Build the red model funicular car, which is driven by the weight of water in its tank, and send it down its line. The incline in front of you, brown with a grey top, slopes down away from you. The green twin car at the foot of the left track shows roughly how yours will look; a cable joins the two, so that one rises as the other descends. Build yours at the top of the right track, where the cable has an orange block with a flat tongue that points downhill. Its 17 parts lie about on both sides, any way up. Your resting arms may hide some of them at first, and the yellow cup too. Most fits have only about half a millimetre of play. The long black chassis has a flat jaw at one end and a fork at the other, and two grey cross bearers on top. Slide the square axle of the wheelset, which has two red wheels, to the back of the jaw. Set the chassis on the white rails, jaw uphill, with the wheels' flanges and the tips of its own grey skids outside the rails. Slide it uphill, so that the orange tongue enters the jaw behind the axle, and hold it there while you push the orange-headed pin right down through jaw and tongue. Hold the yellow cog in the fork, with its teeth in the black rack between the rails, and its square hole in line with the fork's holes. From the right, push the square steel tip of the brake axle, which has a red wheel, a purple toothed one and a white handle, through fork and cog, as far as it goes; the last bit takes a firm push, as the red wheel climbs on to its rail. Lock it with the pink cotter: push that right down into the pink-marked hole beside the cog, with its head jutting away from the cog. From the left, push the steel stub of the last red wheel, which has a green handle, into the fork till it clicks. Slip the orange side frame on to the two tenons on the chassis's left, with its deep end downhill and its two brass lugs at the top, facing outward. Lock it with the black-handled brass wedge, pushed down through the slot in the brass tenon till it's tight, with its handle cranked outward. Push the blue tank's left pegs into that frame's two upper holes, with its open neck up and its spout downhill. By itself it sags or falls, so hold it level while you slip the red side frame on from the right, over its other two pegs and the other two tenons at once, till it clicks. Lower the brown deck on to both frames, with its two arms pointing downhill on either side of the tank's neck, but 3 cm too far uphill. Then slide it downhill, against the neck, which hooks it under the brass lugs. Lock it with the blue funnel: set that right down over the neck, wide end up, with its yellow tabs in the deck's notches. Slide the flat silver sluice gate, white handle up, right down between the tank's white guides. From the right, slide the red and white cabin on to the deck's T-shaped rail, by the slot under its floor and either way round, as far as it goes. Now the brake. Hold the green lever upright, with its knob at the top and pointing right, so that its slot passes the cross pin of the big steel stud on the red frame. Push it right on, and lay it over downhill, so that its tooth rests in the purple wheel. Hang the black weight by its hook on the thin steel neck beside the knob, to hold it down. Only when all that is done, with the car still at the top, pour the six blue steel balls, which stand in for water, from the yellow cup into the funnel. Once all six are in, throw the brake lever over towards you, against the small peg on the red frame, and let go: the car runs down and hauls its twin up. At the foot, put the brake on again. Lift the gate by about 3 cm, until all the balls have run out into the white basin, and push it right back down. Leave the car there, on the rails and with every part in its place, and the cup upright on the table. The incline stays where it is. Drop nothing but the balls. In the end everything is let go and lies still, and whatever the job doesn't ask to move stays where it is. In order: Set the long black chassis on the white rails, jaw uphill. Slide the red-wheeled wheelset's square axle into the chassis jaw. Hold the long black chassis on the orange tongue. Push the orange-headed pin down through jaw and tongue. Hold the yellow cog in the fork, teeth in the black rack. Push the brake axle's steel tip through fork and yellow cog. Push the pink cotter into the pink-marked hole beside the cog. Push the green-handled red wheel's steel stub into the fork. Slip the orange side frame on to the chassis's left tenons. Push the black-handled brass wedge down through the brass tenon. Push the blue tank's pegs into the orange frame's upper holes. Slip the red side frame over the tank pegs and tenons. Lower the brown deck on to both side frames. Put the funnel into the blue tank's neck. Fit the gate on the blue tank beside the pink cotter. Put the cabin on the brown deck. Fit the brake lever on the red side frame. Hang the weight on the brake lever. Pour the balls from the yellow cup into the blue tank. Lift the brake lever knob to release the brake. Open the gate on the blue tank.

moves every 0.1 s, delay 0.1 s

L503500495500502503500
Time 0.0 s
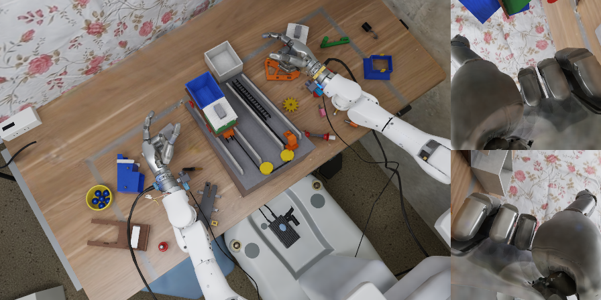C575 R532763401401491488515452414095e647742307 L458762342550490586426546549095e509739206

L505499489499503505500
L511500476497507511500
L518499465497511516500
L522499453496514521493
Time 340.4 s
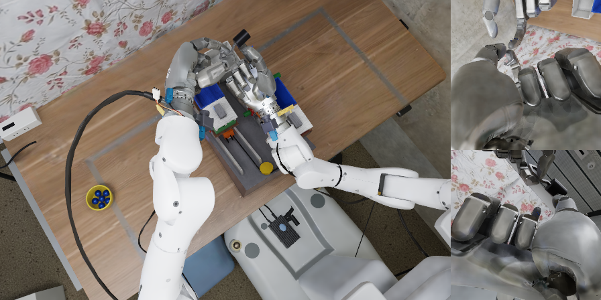C575 R508678355458410514562460432027e615746290 L501672348577549540439537570001e474690220

hold
L502499500
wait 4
R506497501502500499500
R511493502505501498500
R526485506511503495500
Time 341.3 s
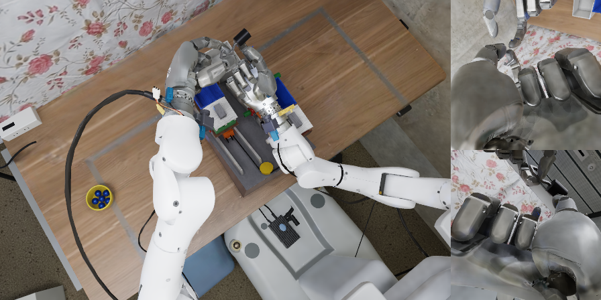C575 R509677355457411512561461431027e617746291 L502672348577549540440537571001e474690220

R536479507515503492500
R550472508521503489500 L503503501501502503500
R557468506526503487500 L505506502502503505500
R557473504527501484505 L511514503503507510500
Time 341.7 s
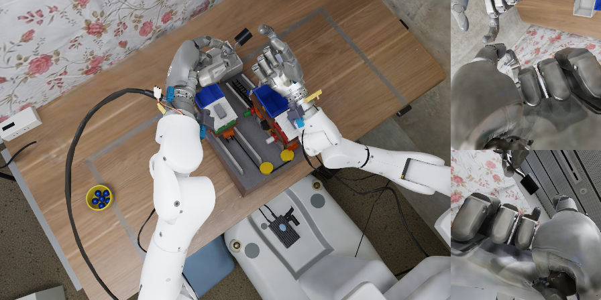C575 R526668358443419489553474420027e640743303 L503672349577551539440534573001e474690220

R553479500527500482505e586466525 L517521504504510515500e498497490
R547491498526498481506e582457516 L524529505506514520500
R543502499525497480505 L527533506507516524500
R535518502524497478506 L529536506507517524500
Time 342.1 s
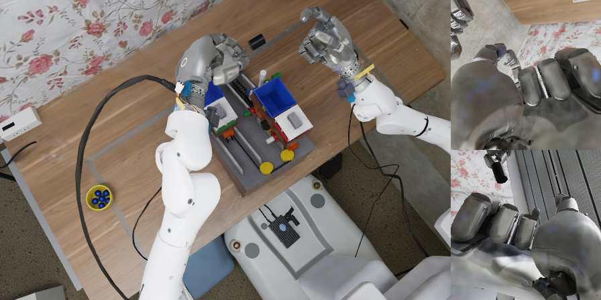C575 R545664357426446461552490415035e671727312 L511680351566568533448510585001e473690218

R531526503523496478500 L530536506507517524500
R526542507521495476505 L529535507507517524500
R524551508520495475500 L530534508507517524500
R521560512517494474500 L530533508507517524500
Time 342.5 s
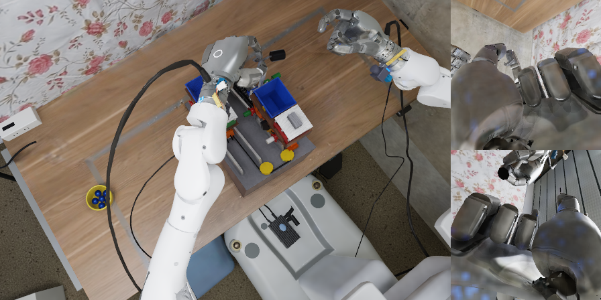C575 R554676357419482444557499418040e688709314 L521691354548583528468487594001e474691220

R519564513516494474500e506490498 L531532507508518524500
R517565515515494475500e499501500 L531531507508518524500
R516562517512495478500 L530531508508517524500
R514555518511495479500 L530530508508517524500
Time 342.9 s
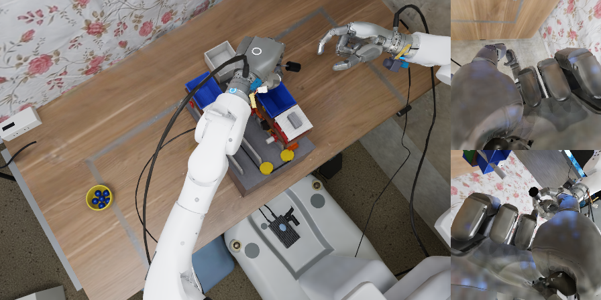C575 R561702360426524437564494423041e691703314 L532704357523593530500469595001e475692228

R513556515510495479500 L530530508508518524500
R511547514508495482500e490510508 L531530508508518524500
R510541512506496484500e489517506 L531529508508517524500
R506526512505498489500 L530527507507516522500
